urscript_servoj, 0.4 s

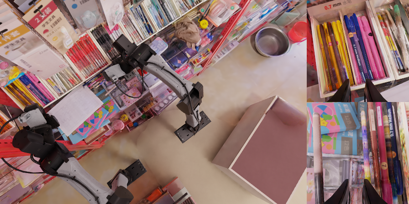R joints 15 110 117 -69 -33 -74, 406 -26 18, 23 62 -75, 95 2 32, 16. L joints 16 79 79 -22 20 19, 429 296 100, 93 -8 -36, -15 -97 -19, 18. Camera 62 7 802, 18 -13 -98, -59 -81 0
servoj([0.2621, 1.9209, 2.0398, -1.2126, -0.5752, -1.2991]) # right
rq_move(213) # right
servoj([0.2841, 1.3806, 1.3732, -0.3866, 0.3423, 0.3386]) # left
rq_move(210) # left

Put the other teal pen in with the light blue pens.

servoj([0.2574, 1.9050, 2.0525, -1.1860, -0.5912, -1.2979]) # right
rq_move(210) # right
servoj([0.2859, 1.3781, 1.3716, -0.3874, 0.3448, 0.3397]) # left
